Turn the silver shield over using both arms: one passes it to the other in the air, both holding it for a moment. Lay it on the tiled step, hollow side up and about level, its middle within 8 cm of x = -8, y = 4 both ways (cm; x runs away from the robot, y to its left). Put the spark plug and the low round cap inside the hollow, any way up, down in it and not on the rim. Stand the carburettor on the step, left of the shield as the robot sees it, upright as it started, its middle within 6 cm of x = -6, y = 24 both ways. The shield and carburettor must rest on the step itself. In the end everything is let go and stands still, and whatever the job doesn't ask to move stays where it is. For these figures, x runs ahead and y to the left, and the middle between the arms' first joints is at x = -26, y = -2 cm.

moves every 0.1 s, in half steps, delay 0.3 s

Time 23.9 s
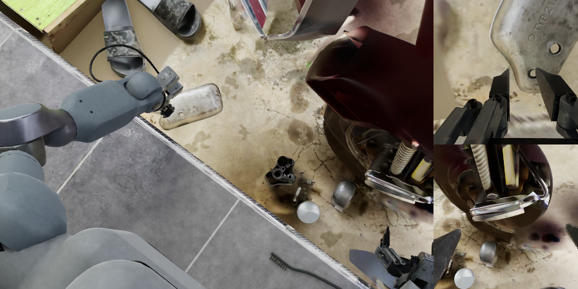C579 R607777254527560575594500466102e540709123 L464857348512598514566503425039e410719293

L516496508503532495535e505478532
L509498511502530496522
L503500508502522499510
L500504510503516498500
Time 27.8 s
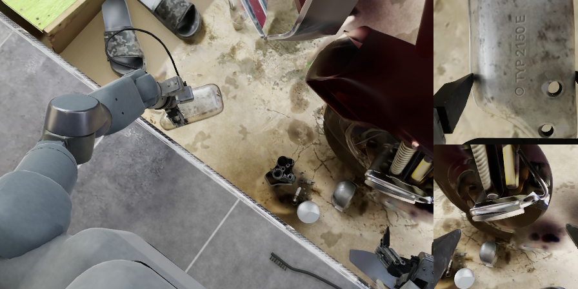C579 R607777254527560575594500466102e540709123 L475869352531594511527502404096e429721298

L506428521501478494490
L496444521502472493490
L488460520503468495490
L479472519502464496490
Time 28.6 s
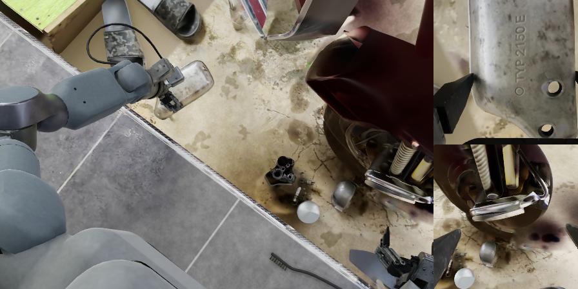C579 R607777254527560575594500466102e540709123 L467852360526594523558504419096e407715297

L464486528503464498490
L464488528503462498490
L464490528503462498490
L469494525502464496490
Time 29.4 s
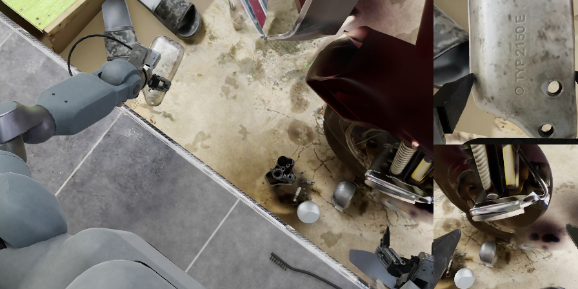C579 R607777254527560575594500466102e540709123 L451848372512592538593504463096e402718290

L460502527503462498490
L458504528503460498490
L461504528503460498490
L463502531503462498490
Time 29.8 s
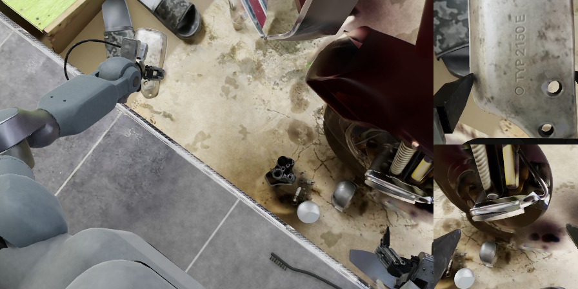C579 R607777254527560575594500466102e540709123 L444848376503591542599503486096e405720288

L470502526503468498490
L478502520503476498490
L482506516502486499490
L486506514500490497490
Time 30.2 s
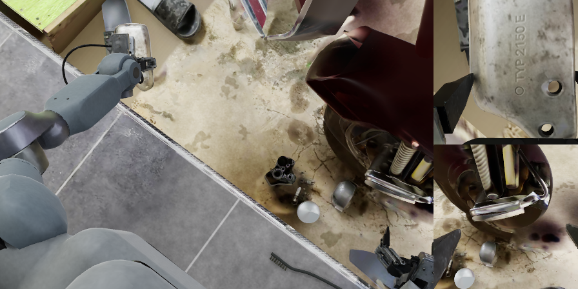C579 R607777254527560575594500466102e540709123 L436849381494590543599501512096e410723287

L486506514502492499490
L489506511502492499490
L492506509500494500490
L490504510500494500490
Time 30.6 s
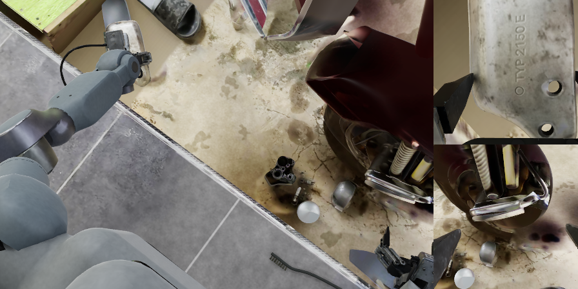C579 R607777254527560575594500466102e540709123 L433851383491590543598501520096e413723288

L490504513502494499490
L496502508
hold
L502498503
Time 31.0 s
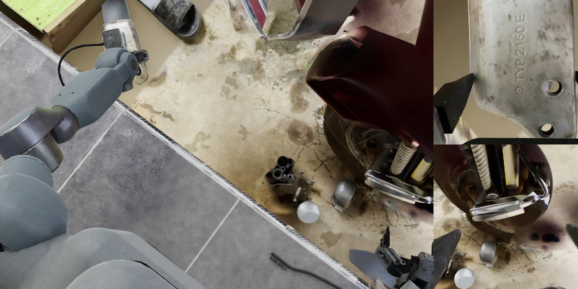C579 R607777254527560575594500466102e540709123 L431852384489590543597500523096e415723289

L502498503
L502498503
hold
hold
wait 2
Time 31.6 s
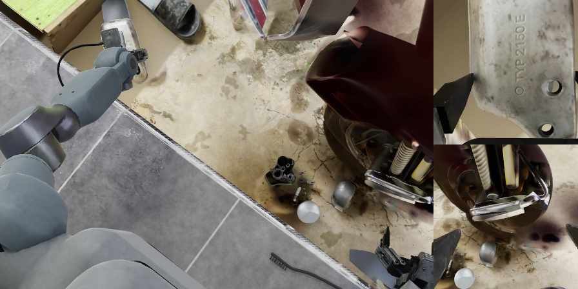C579 R607777254527560575594500466102e540709123 L431852385489590543597500524096e417723290

L501516502
L501532502
L499534498
L492528496
L492520499
L493518498
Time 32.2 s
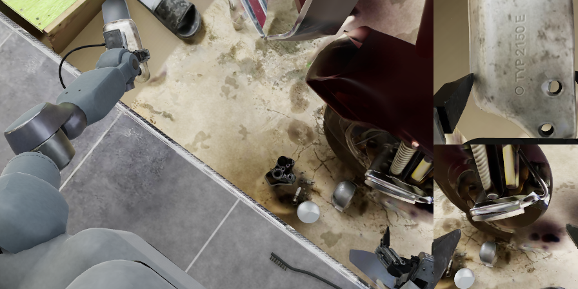C579 R607777254527560575594500466102e540709123 L432856385490590543597499524096e422723292

L500510497
L505504496498496501490
L515500496500494500490
L525500496502494499490
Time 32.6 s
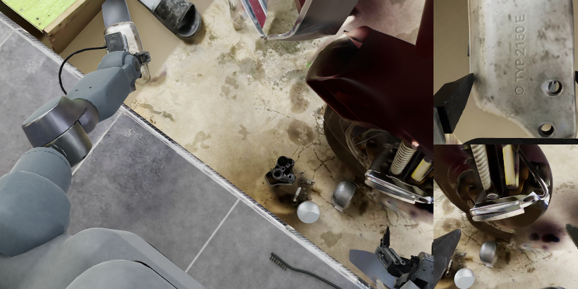C579 R607777254527560575594500466102e540709123 L432859385490590543597499524096e429723295

L531500494500494497490
L533502490499492498490
L537500492502490499490
L542500495500488497490
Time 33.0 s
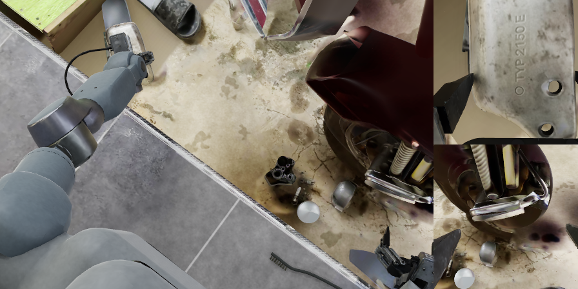C579 R607777254527560575594500466102e540709123 L435859384488590543596499529096e432724295

L541500493500490497490
L533498497502490499490
L525500493500492500490
L525500496499494498490
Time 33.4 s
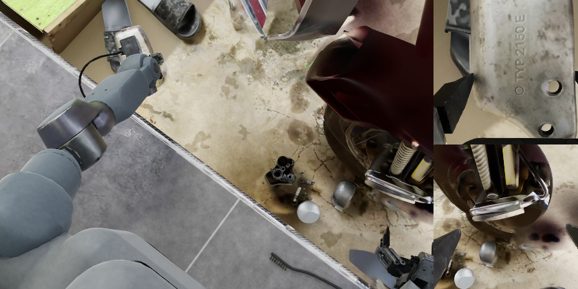C579 R607777254527560575594500466102e540709123 L443860382485590542593498537096e437724294

L514500499
L509500498500498500490
L499496498
L497492500
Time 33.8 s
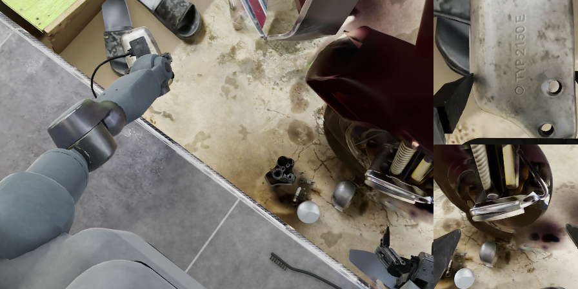C579 R607777254527560575594500466102e540709123 L448860382484590541591497540096e439724294

L491478502
L487468500
L497452502
L507440502
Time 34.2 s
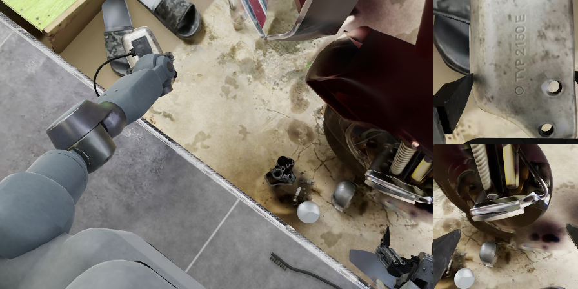C579 R607777254527560575594500466102e540709123 L447858381483590540591498541096e436725292

L508460504
L507484505
hold
L495502497
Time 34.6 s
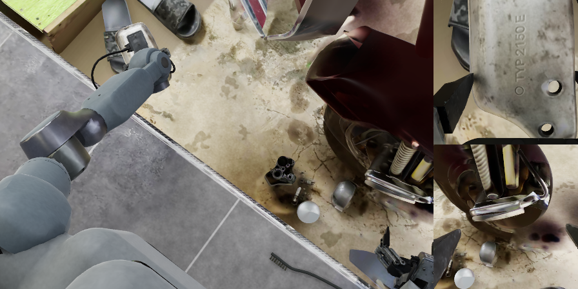C579 R607777254527560575594500466102e540709123 L447848382484590541591498541096e426727288

L495502497
L495502497
hold
hold
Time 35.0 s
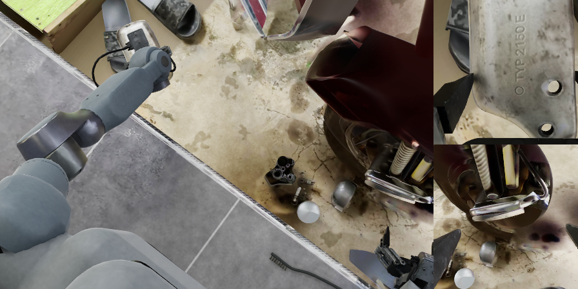C579 R607777254527560575594500466102e540709123 L448848381484590541591498541096e425727288

hold
hold
hold
R480498510501498502460 L502472499
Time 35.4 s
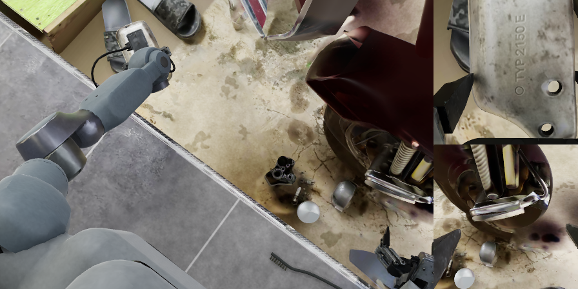C579 R607777254527560575594500466102e540709123 L447848381484590541591498541096e424727287

R458494521502496503460 L503444498
R449492525503492508460 L515432490505504493490
R452494523505490509460 L530432479509506488490
R460494521505490509469 L528440468507508489490
R453492527507486512482 L532444467512514483490
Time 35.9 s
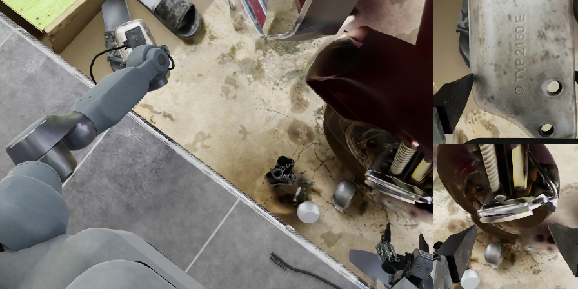C579 R600776258523559577595504469055e540709123 L448838380486590542592495540096e415726283

R445488530508482517494 L536446464517518476490
R442490530509480518500 L531454452517520476490
R445492528509480518500 L534454450517520476490e430480433
R447494529510480520500 L534454450517520474490e437478435
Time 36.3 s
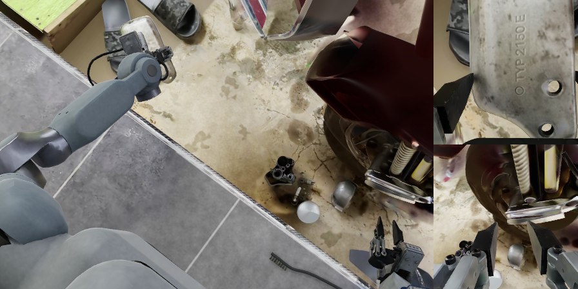C579 R589774263507557582597515481031e542710124 L454828373503586551593480529096e401724272

R447494529510480520500 L533458451517520474490
R447494529509480518500 L529460452517520476490
R447494529509480518500 L532462450517520476490
R445492530509478518500 L533464448519520475490
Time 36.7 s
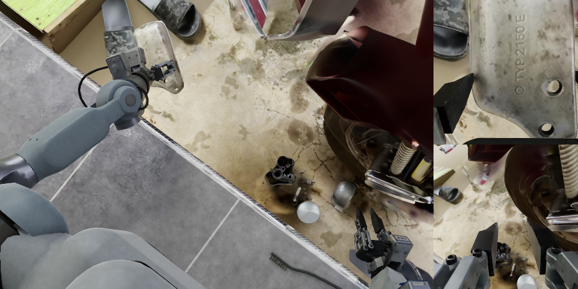C579 R579773268489551586596529495031e546711127 L461820365524578559591462514096e389721262

R447494529509480518500 L532466447517520476490
R448492531509480518500 L529468447517520476490
R445494530509480518500 L532466450516520475490
R443492532510480520500 L529472447516520475490
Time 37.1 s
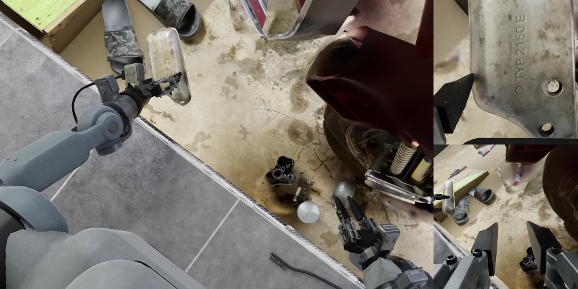C579 R565771275468541585589543514031e551714133 L470811354549561563582443492096e381715254

R443494532510480520500 L529474447517520476490e500500467
R446494532510480520500 L530478444516518478490e508508468
R446492532510480520500 L530476448516518475490
R445492533509480518500 L532474450517518476490
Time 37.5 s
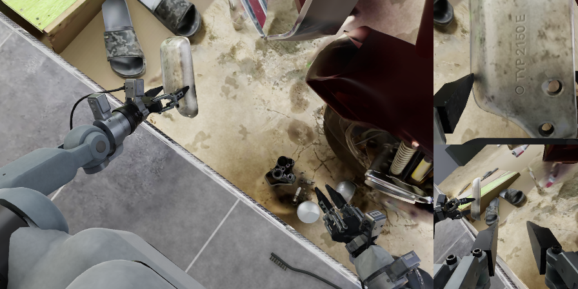C579 R555769280452531582581552528031e554718140 L477804345566544561569433473096e378713250

R443492532509480518500 L532478447517518476490
R443492532510480520500 L538472448516520475490
R446494532509480521500 L536476452516520475490
R446494532508480519500 L536472452516520475490
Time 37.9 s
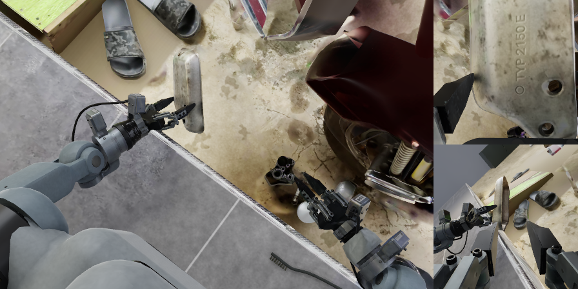C579 R543767285437517575568559543031e556724151 L485797334581522555550426456096e381715246

R446494532509480518500 L537476450517518476490
R445494533509480518500 L537472450517518476490e546534500
R445496533509482518500e513510579 L539472452516518475490
R469498522506490511500e520500548 L521484478510510484490
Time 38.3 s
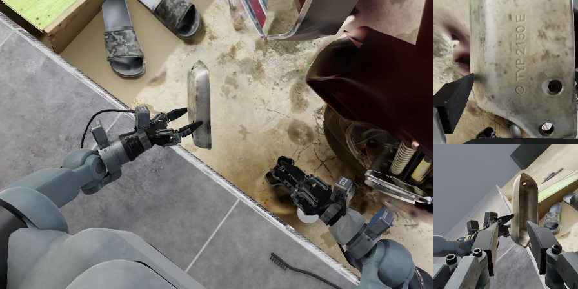C579 R531765291425502566551565557031e557728165 L492790323590500543529425440095e386720247

R471502515502490506500 L519488482507508489490
R470498516503490508500 L522480473509508488490
R465494520505490509500 L527480469509508488490
R480500513502494506500e515496529 L518488481504506492490
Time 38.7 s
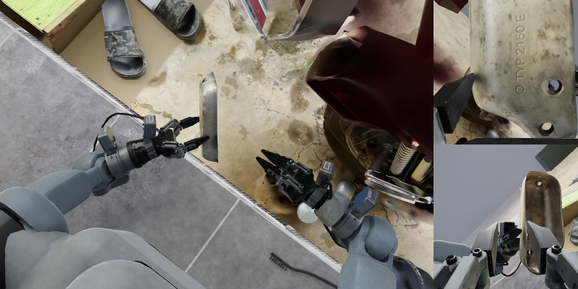C579 R523764296419492558539566564031e558730176 L497785316593485533513428432095e393724247

R485500510e521492517 L513488490
R483504508 L513484490500502497490
R482498506501496502500 L513482484
R485494510 L509486485502502499490
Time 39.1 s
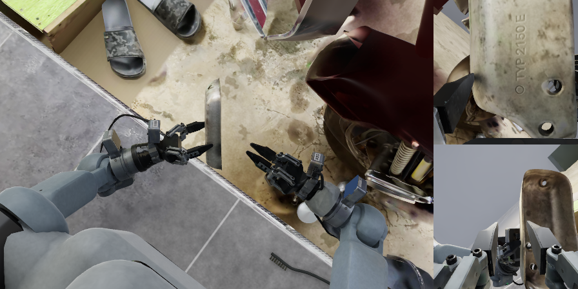C579 R518763299417487554533566567031e558730182 L500782313594479529506430429095e395726247

R487498510 L507488487
R488500507e516492508 L507488489500502497490
R488498507e520490510 L509488488
R490500503 L505490491500502497490
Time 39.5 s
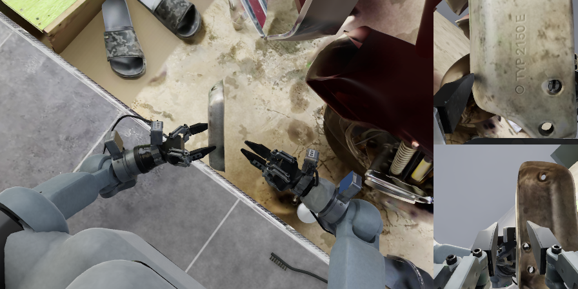C579 R514762301417485553532566568031e560730184 L502779310594478527504431428095e394725246

R494498502 L505494493
L502498496
hold
hold
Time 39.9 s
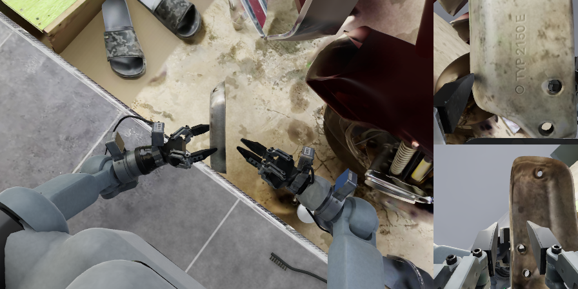C579 R513762301416486553532567568031e561729185 L503777309594476526503431428095e393725246

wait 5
R479496512
R462494520503500500500
R456492515
R466496512
R473498511e505498509
R475498510e509496511
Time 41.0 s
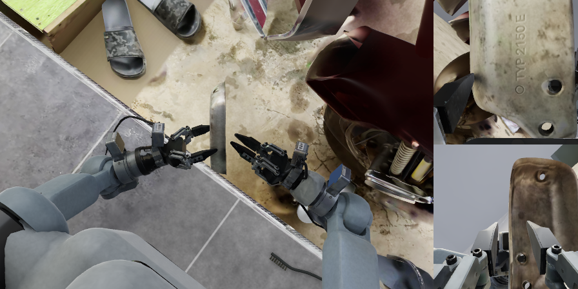C579 R508761304417485553532565569031e560730186 L503777309594476526503431428095e393725246

R481500505
R488500504
R488498507
R485496507
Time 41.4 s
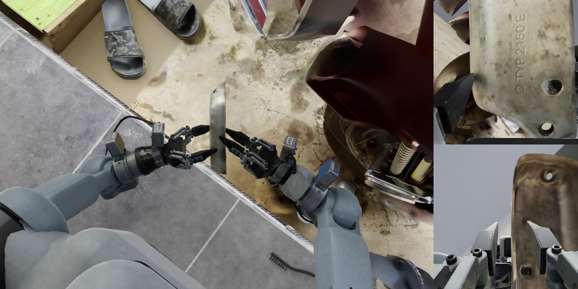C579 R503760307416485553532565569031e559730188 L503777309594476526503431428095e393725246

R487498506500498500469
R488498504500498500469e510494510
R492500503500500500481e511494507
R499504498
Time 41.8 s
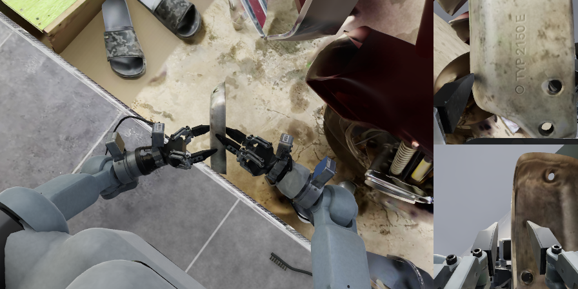C579 R501760308416485553532565569020e559730189 L503777309594476526503431428095e393725246

R498502497
R498502497
R498502497
R498502497
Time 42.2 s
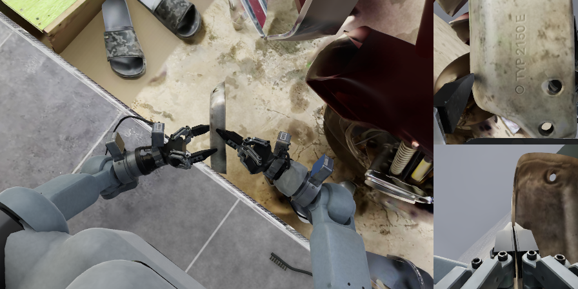C579 R500760308417485553532565569003e560729189 L503777309594476526503431428095e393725246

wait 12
L500500500500500500514
L500500500500500500507
R497512477501498494498 L478506494501500502506
R500520462503498490498 L456512489
R502536450506498478498 L436510502501498504500
R499538453508496468498 L431504516501496507500
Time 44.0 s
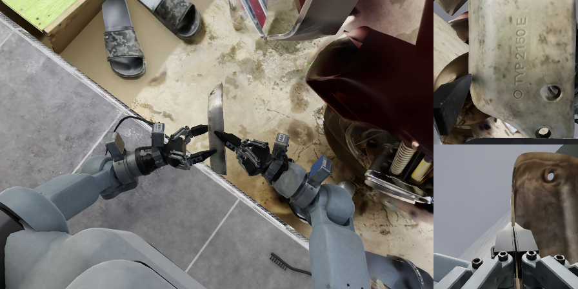C579 R499761306416486552532564570002e561729187 L503777308594476525502431428101e392724246

R499532457508494465498 L437490529503496508500
R499530460510492464498 L443482534502498506500
R498534458510492464498 L455482533
R499534460510494464498 L465486527502498506500
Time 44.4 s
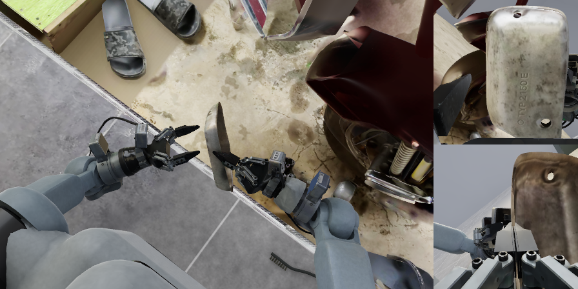C579 R498770296412502548542554573002e565726180 L491777309594478526504432427101e388721246

R498536461510494464498 L475490520
R498534461510492464498 L476492519
R496534462510492464498 L478494517
R497536464510492464498 L478494517501500504500
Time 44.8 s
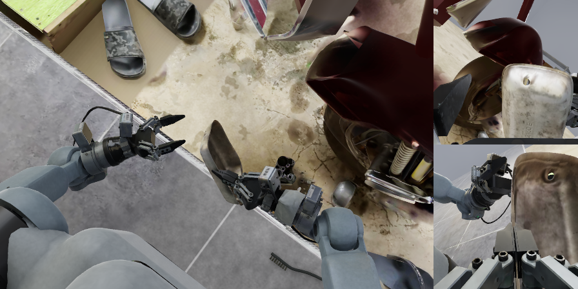C579 R497779286413524544550537579002e571722173 L484773315594480527507432427101e382717247

R496538462510492464498 L476494519e481482515
R497538464510494464498 L478494520
R496538462508494465498 L480496516502500503500
R493538462508492465498 L480496516
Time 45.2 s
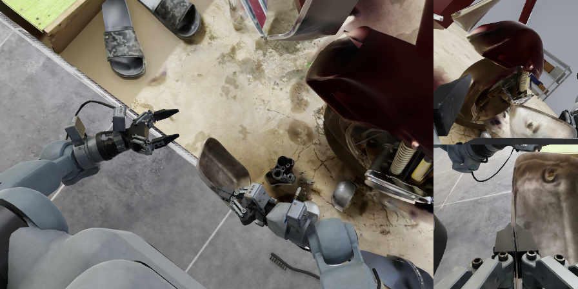C579 R496789278420544541552517584002e575718167 L481771318594481527507433427101e380715249

R496538465510492464498 L476496519501498504500
R496540465510494464498 L476496519
R494540464508494465498 L476496519
R494542464507492464498 L478494520501498504500
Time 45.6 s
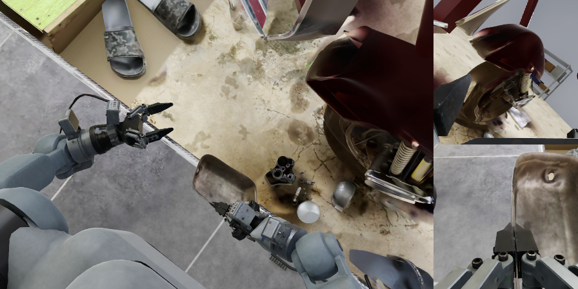C579 R496799270432562540549497587002e576716163 L478770321595482526508433426101e378713251

R495542468507492464498 L476498521502498506500
R495544468508492465498 L476496519
R491544469508494471498 L478496517
R491542472507496479498 L478500517
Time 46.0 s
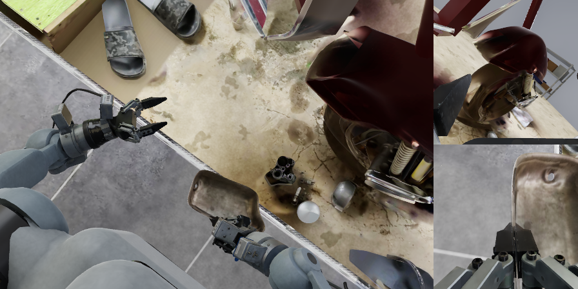C579 R496809262450576541541480589002e576715160 L474769324595484527510434426101e376711252

R495532481504498486498 L481502515
R503532488501500492498 L483502514501498504500
R503530495 L486500514e490488510
R504528499 L486500511
